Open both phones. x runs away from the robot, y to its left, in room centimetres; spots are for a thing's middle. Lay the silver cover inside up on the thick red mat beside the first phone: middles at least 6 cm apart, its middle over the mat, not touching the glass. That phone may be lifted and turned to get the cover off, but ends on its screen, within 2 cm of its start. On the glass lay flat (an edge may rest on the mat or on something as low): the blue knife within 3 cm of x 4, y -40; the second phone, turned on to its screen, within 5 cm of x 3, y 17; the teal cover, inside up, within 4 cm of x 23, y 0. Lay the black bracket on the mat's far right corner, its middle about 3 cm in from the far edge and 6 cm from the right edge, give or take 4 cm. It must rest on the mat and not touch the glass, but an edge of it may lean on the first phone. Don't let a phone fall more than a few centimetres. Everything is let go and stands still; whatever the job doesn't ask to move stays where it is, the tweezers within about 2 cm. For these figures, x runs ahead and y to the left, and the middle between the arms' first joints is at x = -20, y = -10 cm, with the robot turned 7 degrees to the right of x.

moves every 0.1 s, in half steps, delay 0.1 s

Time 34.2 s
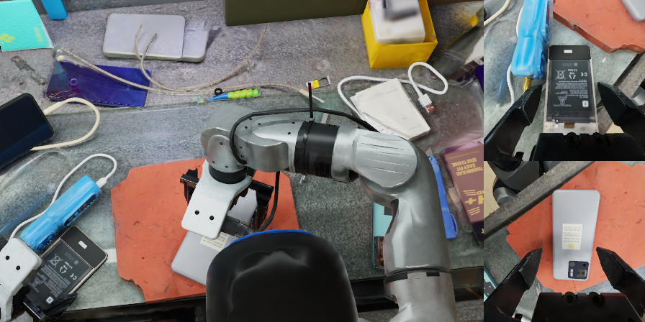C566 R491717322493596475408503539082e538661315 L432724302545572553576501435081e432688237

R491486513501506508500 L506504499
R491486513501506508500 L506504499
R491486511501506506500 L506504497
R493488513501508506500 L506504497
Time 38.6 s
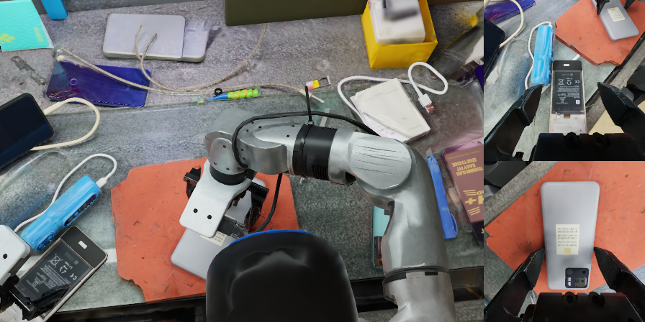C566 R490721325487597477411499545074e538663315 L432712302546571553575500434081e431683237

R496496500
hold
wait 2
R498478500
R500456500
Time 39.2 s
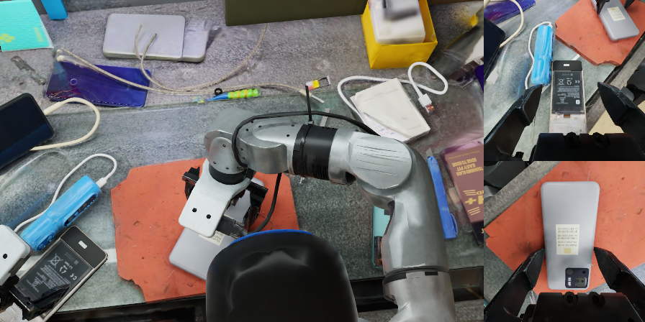C566 R489721325486596478411498545074e538663315 L432712302546571553575500434081e431683237

R498432500489506513490
R494422499477512526490
R492428499463518540490
R488440499458522550490
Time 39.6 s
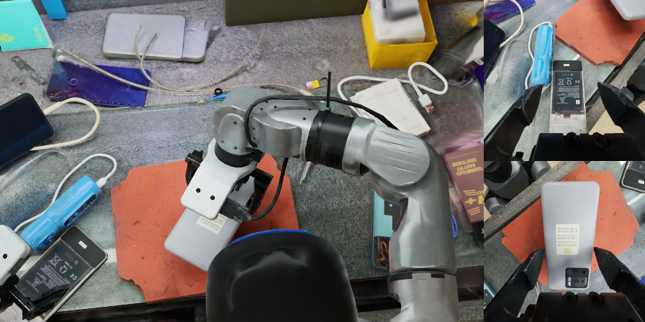C566 R489709326473591470415492552074e543661315 L432712302546571553575500434081e430682237

R488450501456522552490 L517484510507506487500e496492504
R486450500456522554490 L532468520515512471500e495498511
R484452502456522554490 L551450530525520452500
R487452505458522554490 L561444535528524443500
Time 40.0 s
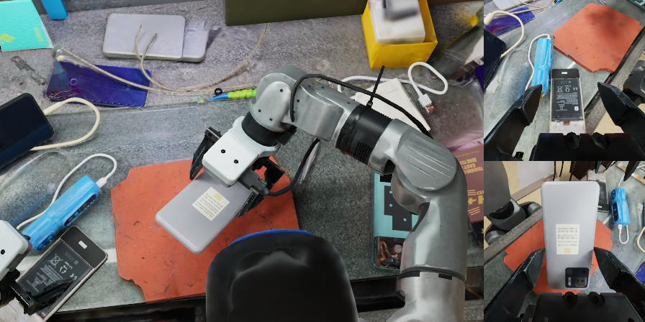C566 R488704326447572455426486565074e549666315 L436708304555563555572497431081e430683239

R487452505458522554490 L567440535531526437500
R489452505458522554490 L567444531529526437500
R487450507458524556490 L567444531529526437500
R487450507460524556490 L567442531529528437500e505536549
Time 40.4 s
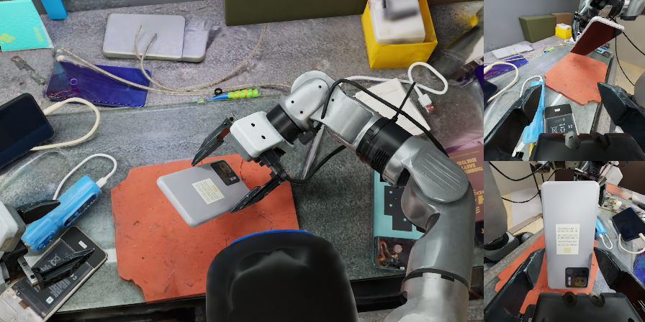C566 R487699327423540451441485580074e554674313 L446697312579527555559489420081e430689246

R489448509460524556490 L565442531529528437500e510538555
R491448507460522554490 L565442531529528437500
R491448505460522556490 L571442534529528437500
R491448505460522556490 L577442535529530439500
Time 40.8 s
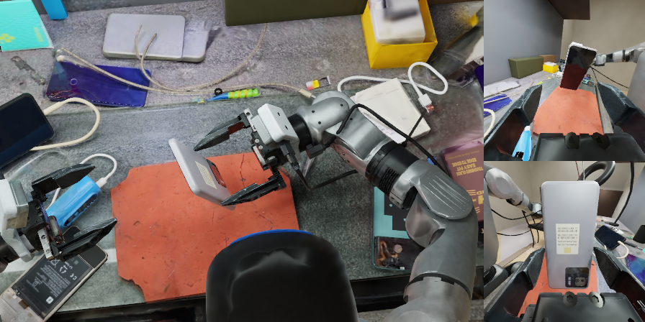C566 R485693328409503459459492591074e557683310 L457686319589485543541488410081e432697256

R494450503462520554490 L587458534521524452500
R495450506464520550490 L597470531514518467500
R496458504471514541490 L588488520506512485500
R496466500478510532490 L577492510504508496500
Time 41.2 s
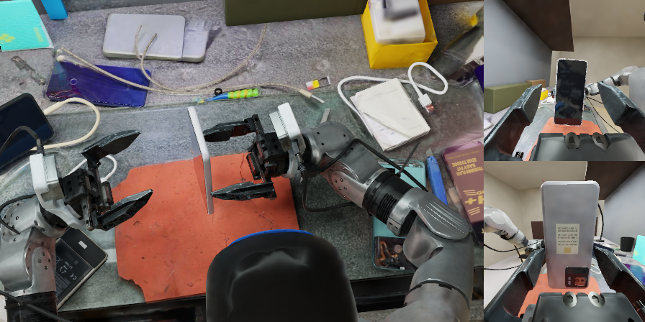C566 R484686330409466478475506597074e558691305 L473678326584454528526490404081e439705267

R498476496490504519490 L550500503
R499484494495502511490 L530498499504504502500
R499488494499498506490 L519496496
R499492492 L515494496
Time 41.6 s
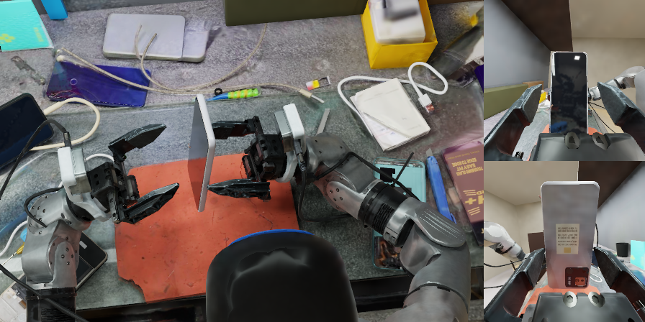C566 R484684330410459483478509597074e557694304 L477679327585455528527490404081e442707269

R499494492 L515496496504506500500
R499494494 L515496496504506500500
R499494494 L514496498
R499494492 L513498495
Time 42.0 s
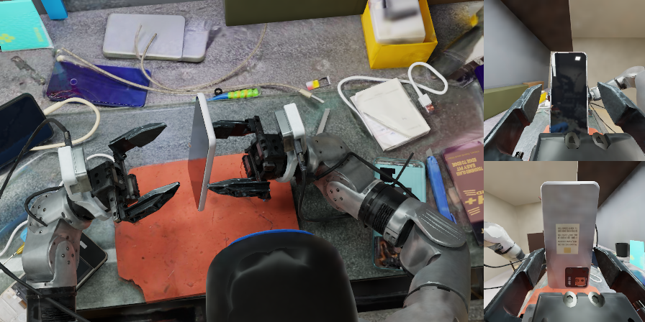C566 R484684331410459483478509597074e557694304 L477679327585455528527491404081e442707269

R497492492 L513498495
R497492492 L513498495
R497492492 L513498495
R497492492 L513498495
R497492492 L513498495
R499494492 L513498495
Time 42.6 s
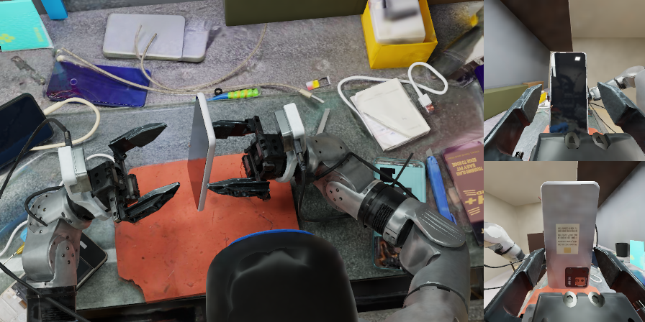C566 R483684330411458483477510597074e557694304 L477679327585455528527491404081e442707269

R499496494 L513498495
R500498496 L510496497
L508496497
L504498498
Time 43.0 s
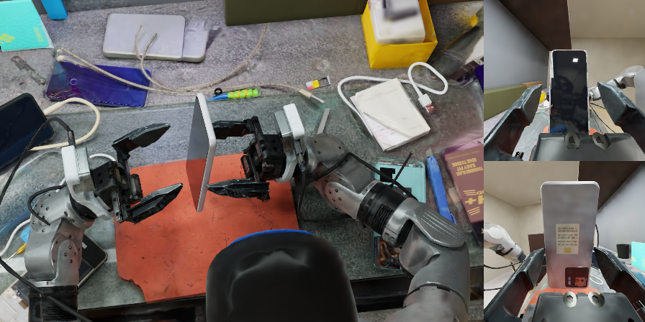C566 R483683330411457483477509597074e557694304 L478679327585455526525491404081e442707270

L504498498
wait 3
L520504502
L536508506
L541508509
L535506508
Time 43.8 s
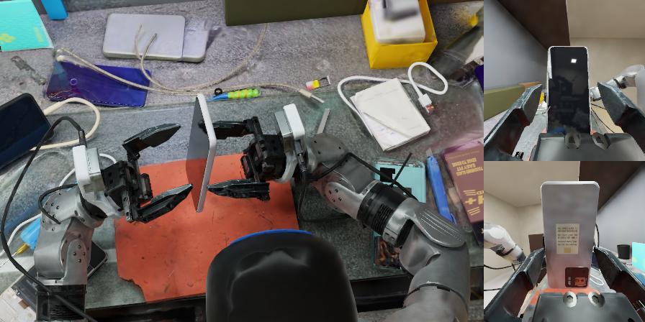C566 R483683330411457482476509597074e557694304 L483679327585454525524492403081e444708270

L522504504
L510502501
hold
hold
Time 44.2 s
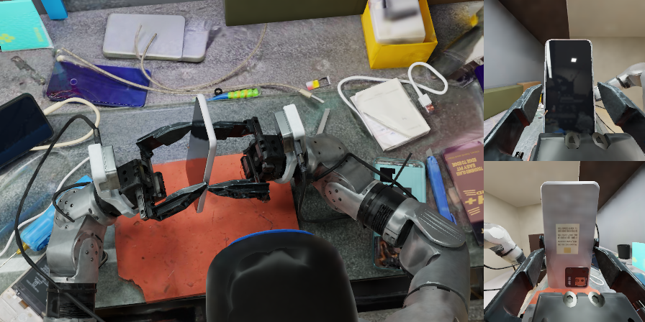C566 R483683330411457482476509597074e557694304 L485680328585455525524492403081e445709271

hold
hold
L502500500500500500460
L500500500500498500460
L500500500500500500460
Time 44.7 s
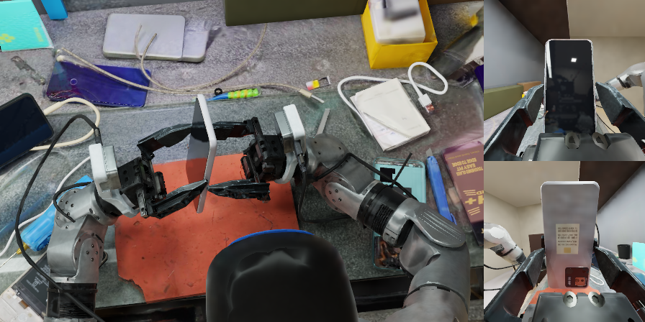C566 R483683329411457482476509597074e557694304 L485680328585455525525492403075e445709271

L500500500500500500460
L500502500500500500460
hold
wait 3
R498500500500500500514
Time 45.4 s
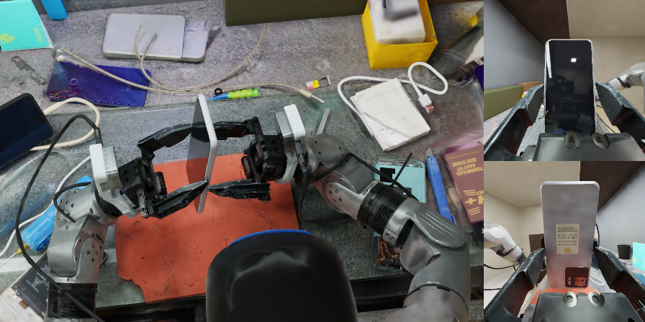C566 R484683329412457482476509597074e557694304 L486680328585455525525492403075e445709271

R498500500500500500509
R498500500500500500508
hold
hold
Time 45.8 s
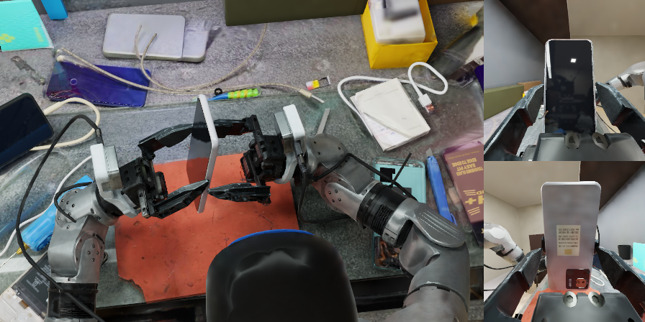C566 R483683329412457482476509597082e557694304 L486680328585455526525492404075e445709271

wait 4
R518510504
R537518508
R567524515 L501512494494498515490
R586524522 L501526488491498529490
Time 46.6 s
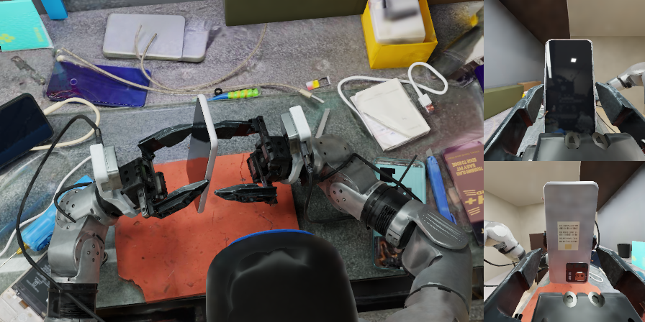C566 R487685330411458481476508597082e559694303 L486680328586456526525492404075e444709271

R604522521503500492500 L504540478487498547490
R612520520506500483500 L507548477486498557490
R586526505514496461500 L505554474485496563490
R551534490518492444500 L505552474485496563490
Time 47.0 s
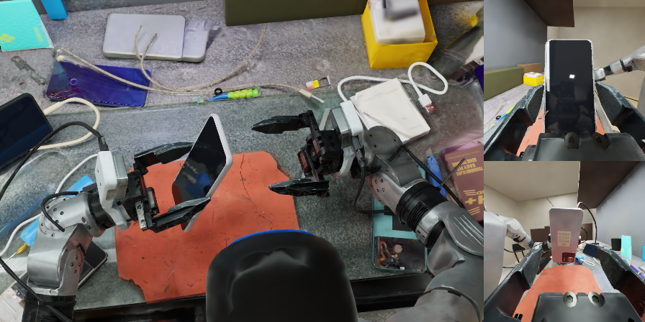C566 R506690334407468480477507597082e567689301 L485689323595488530529490405075e437702266

R521544474524488428500 L503552474483496563490
R505550468526488424500e537446494 L501552474483496563490
R498552468526488424500e529448493 L499556476483494563490
R498550468529490423500 L499556476485494563490e479456506
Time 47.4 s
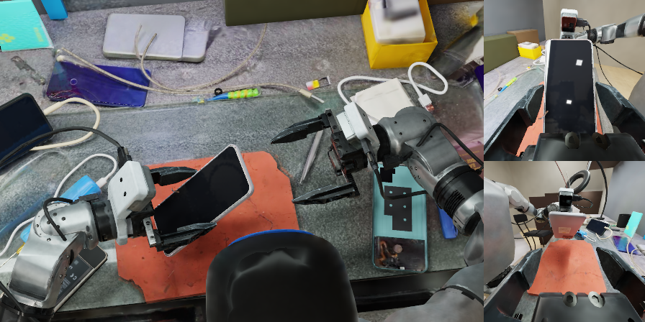C566 R509696330404507472472503596082e573680300 L486696319593522530532492406075e431694264

R497546472529490423500 L496556477483494563490e486458519
R500554468527492420500 L496558477483494563490
R501552470524492424500 L490564477481492564490
R507550475524494428500 L493570471479494564490
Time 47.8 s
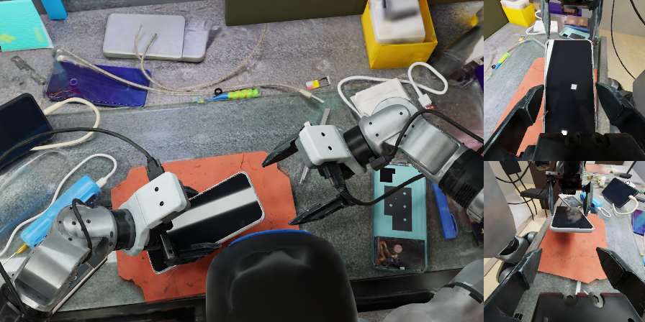C566 R509703324424559471463499593082e574669302 L486705314575560528536497407075e428686268

R506542483518498444500 L488578477480494552490
R509534489513500455500 L488586481484494540490
R509522495505504474500 L487572491489494523490
R508512503503504488500e496506504 L490548503499496512490
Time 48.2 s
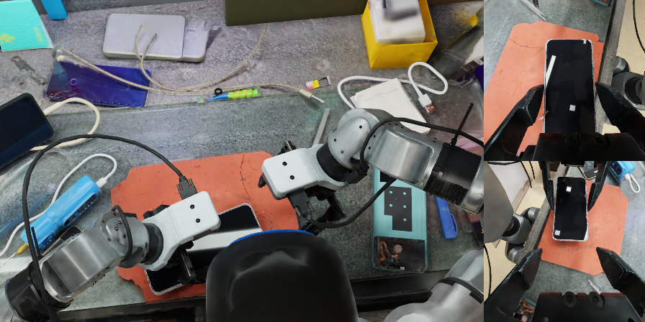C566 R509708320444579475460501592082e572664304 L486717309558579520537497407075e429685275

R507506507500504496500e502510500 L489528513504494504490e495496489
R503500508 L493516513504496502490e495492491
R503498508 L493508513504496502490
R503498506 L493506511
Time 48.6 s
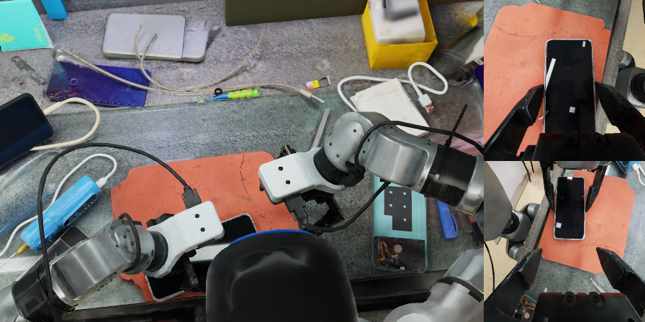C566 R510709320446580475460501592082e572665305 L486720309556580520537498407075e429685275

R501498506 L493504511502494502514
R501498506 L493504511502494502508
R503498506 L493504509502494502507
R501498506 L491504507
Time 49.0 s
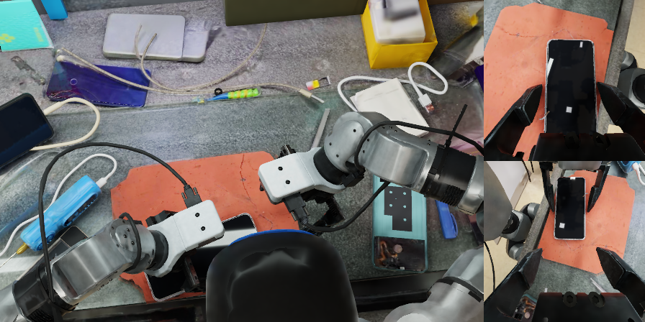C566 R510709320446580475460501592082e571665305 L486720309556580522538498407081e429685275

R503498506 L491504509
R503498508 L491502509
R503498508 L491502509
R501498508 L491502509
R501498506 L491502509
R501498506 L491502509
R503498506 L491502509
R503498508 L491502509
R503498508 L491502509
R503498508 L491502509
R501498506 L491502509
R501498506 L493502509
R503498508 L493502507
R503498508 L493502505
R503498508 L493502505
R501498506 L493502507
R501498506 L493502507
R501500506 L493502505
R503500506 L495502506
R502500504 L495502506
R502500504 L493502505
R502500504 L493502505
R501500506 L493502505
R504500504 L493502505
R502500504 L493502505
R502500504 L495488506
R501500506 L495476506
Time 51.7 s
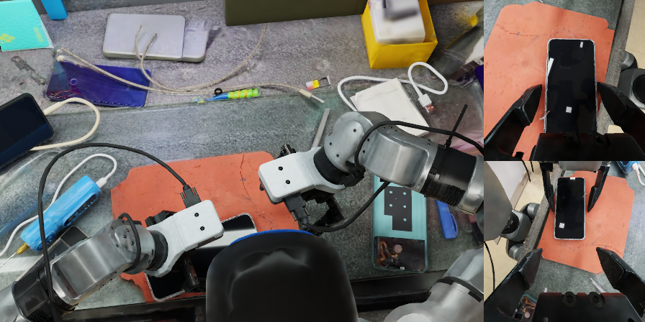C566 R510709320446580476460501592082e572665305 L486720309556580522538498408081e429685274

R502500504 L480470498499498508496
R502500504 L467472488496500514500
R502500504 L454484477492502521473
R502500504 L453492473489502523475e488444485
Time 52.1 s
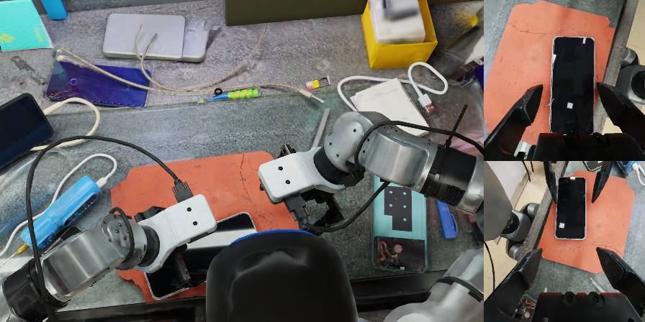C566 R510709320446580476460501592082e572665305 L480716309549585521539501408067e428679274

R502500504 L447500472489502525463e488444479
R502500504 L447504468487502525475
R484514496502504500500 L455504471488504521466
R467528488 L452502477491502523478
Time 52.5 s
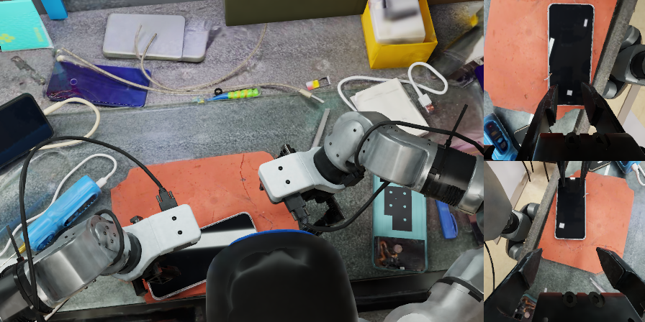C566 R509709321445580476461501592082e570665305 L471715303536592515538500408021e426671271

R456540481500506498500 L460502484494500519479
R456544479500506496500 L469502487494500515489
R475530487498506496500 L483502494497500508500
R492516495 L490502499e501486494
